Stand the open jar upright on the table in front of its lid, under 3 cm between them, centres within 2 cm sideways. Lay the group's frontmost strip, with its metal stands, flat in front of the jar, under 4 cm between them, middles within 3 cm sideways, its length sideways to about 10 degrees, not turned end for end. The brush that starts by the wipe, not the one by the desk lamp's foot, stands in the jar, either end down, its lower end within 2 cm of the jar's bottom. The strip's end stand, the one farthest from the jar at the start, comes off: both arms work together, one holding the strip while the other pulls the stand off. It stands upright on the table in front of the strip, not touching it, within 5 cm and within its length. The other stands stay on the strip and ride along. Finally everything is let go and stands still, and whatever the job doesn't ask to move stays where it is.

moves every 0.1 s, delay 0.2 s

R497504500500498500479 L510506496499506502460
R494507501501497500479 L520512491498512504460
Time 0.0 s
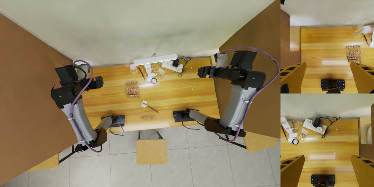C582 R604650305495589546600501507093 L426649292499588547600497507093

R489512502502494501489 L531517486497519506460
R486511502504492501500 L535514483499522508476
R488503502506493501500 L523506487502517507486
R484502503507491501500 L522507488501517507500
R480505504508490502500 L524510488501518507500
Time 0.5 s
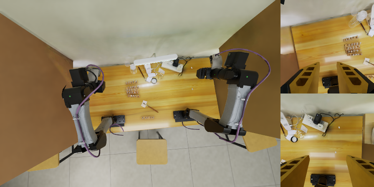C582 R602656305494591542599502511073 L437657288505591540599500488032

R482505503507491502500 L521509490500515506500
R481507504507490503500 L523510488500517506500
R480507506508489503500 L525511487501518507500
R481505505507490503500 L520510489501515506500
R479506505508489503500 L522510488501516506500
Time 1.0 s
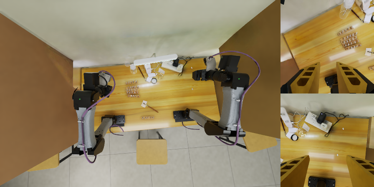C582 R598662305490590543598502519073 L447662284508593536594505467031

R478507506509488503500 L524511489501517507500
R480505504508489503500 L520509490501515506500
R480505506508489504500 L522511488500516506500
R478506507508488504500 L523512488500517506500
R480504505507490504500 L519510490501514506500
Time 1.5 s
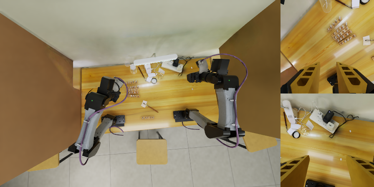C582 R592669306484589543596503529073 L458668279510595530583509445031

R478505505508489504500 L521511489500515505500
R478506506509488504500 L523513489500516506500
R480504504508489503500 L519511491500513505500
R479505505507489504500 L522514490499515506500
R477506506508488504500 L525517490498516507500
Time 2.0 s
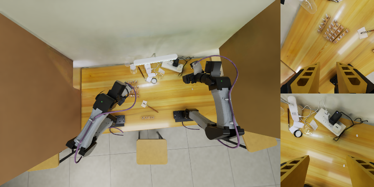C582 R587676307478587543592503539073 L469674274510596526567513427031

R480505504507490504500 L520515492498514506500
R479506504507489504500 L523516490498516506500
R477506506508488504500 L525516490499517506500
R480504505507489504500 L520514491499514506500
R478506505507488505500 L523517490498516506500
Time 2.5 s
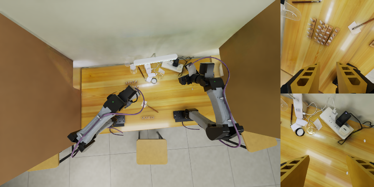C582 R581683308473586543587503549073 L479679269509597521550514414031

R477508507507488505500 L524518489498518507500
R479507505506489504500 L519515492499515506500
R478509505506488504500 L523517489498517506500
R477511507506488505500 L525517489498519507500
R480510506504489504500 L520514491498515506500
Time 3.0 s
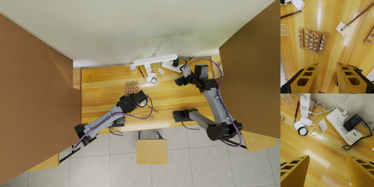C582 R576688308467584543581503558073 L490686265507599516528513405031

R478510506504488504500 L524515489498518506500
R477509507506488505500 L528513489498519505500
R480507505505489505500 L524510491498516504500
R477511506504489505500 L529510490498519504500
R474511509505488505500 L532509490497520503500
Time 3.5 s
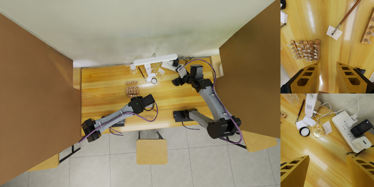C582 R570694309461582542575502566073 L499694260500599511506511401031

R468516509505486505500 L537512487496524505500
R467517510505485505500 L537516485495526506500
R469512512506486505500 L535518486495525506500
R472508512506487505500 L531516487495522504500
R476504510506489505500 L528514488495519503500
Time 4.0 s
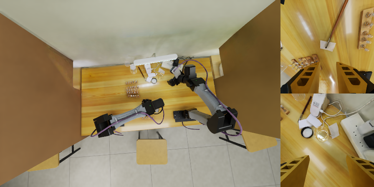C582 R563702312455581537566502575073 L512702255495600508479507402031

R480501507505491505500 L521509490496514502500
R482500506504491505500 L518508490495512502500
R482501505503492504500 L515507491495511502500
R483502504502492504500 L514507491495510502500
R483499504503493504500 L512506491495509502500
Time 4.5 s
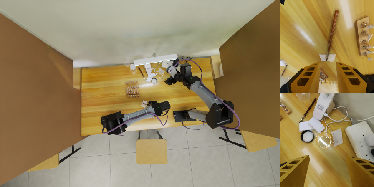C582 R557706315450579536559500581073 L521709253492599507461503408031

R485497505503493504500 L511504491495509502500
R485496505503493504500 L510503491495508502500
R485496505503493504500 L510504491495508502500
R485495506503494505500 L509504490495507502500
R486493506504494505500 L507503491496506502500
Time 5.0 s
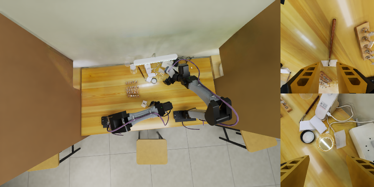C582 R555708315449579534556500583073 L524711252490599507453502412031

R487492506503495505500 L505501492496504502500
R488492505503495504500 L503500493496503502500
R489492504503496504500 L503499493496503501500
R489491504503496504500 L501499493496502502500
R490491504503496504500 L501499493496502502500
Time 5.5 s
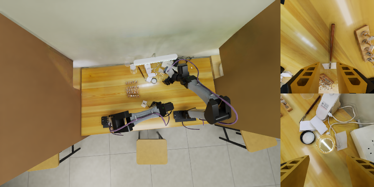C582 R554709316448579533554500584073 L527713251490599507449500414031

R491492504502497504500 L500499494496502502500
R494494504502498503500 L496500494497501503500
R496496502 L494500496498501503500
R499499500 L495500497
R500500500 L496500499
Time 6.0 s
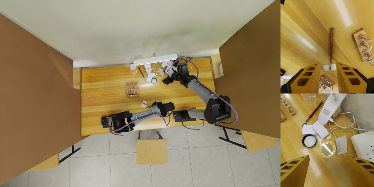C582 R552707317444576533551500586073 L528713250490599504448498415031

hold
hold
hold
hold
R495511503 L501509499
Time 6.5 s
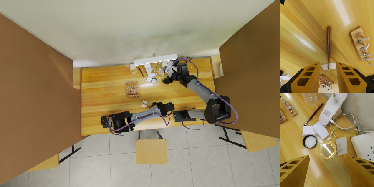C582 R551707317444576533551500586073 L527713250488599503447497415031

R491519505 L501517498
R490521505 L501520498
R492520505 L501521499
R495517505 L502518499
R497518504499503499500 L503515500
R499518502499504498500 L502513500
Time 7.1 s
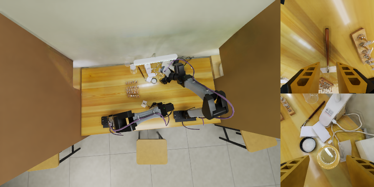C582 R547712318442575532548500588073 L527716249487599503447495415031

R500516501498504498500 L501513500
R501515501499504498500 L500513499
R503512500498504498500 L500514499
R504510499498504498500 L500515500
R505509498498504498500 L500515500
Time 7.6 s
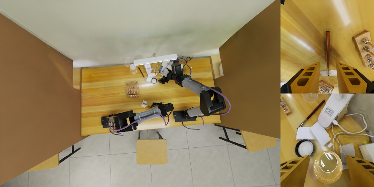C582 R545716320442574532548499588073 L527719249487599503447496416031

R505508497498504498500 L501513500
R506509497498504498500 L500510500
R506509496497504498500 L500508500
R506509496497503498500 L500508500
R504507496498502498500 L499507500
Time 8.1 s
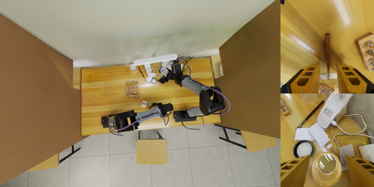C582 R544717321442574533549499587073 L527721249487599503446496416031

R503505497 L499507500
R502503498 L499506500
L501503500
L501502500
L501501501
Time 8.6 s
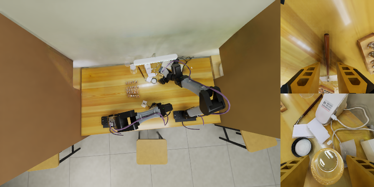C582 R546719320444576533551500586073 L527723249488599503446496416031

R500500500500500500468 L501501501500499499470
R500500500500500500468 L501501500500499499470
R499500500500500500484 L499501499500499500490
R499500500500500500494 L498501499500499501495
R499500500500500500494 L498501499500499501495
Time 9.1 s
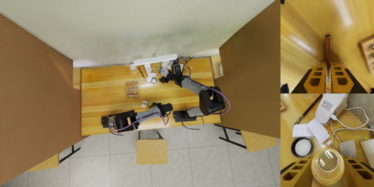C582 R546719320444576533551500586048 L528723249489599504447497415006

R500500500500500500494 L498501499500499501495
R500495499500500500504 L498487500
R501490499 L498472500
R501483498 L497465502500494495495
R502477498 L498460505501488488495
R500473493 L498458508501483482495
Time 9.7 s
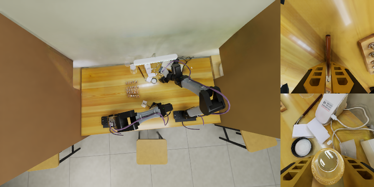C582 R546719320444576533551500586048 L527722249488599504447497415006

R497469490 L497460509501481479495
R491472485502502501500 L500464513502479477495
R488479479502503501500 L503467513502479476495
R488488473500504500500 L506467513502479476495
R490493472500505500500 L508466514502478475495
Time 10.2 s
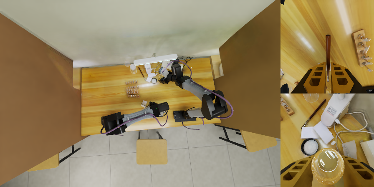C582 R545714317444576533551500586048 L524712250502600504462504408006

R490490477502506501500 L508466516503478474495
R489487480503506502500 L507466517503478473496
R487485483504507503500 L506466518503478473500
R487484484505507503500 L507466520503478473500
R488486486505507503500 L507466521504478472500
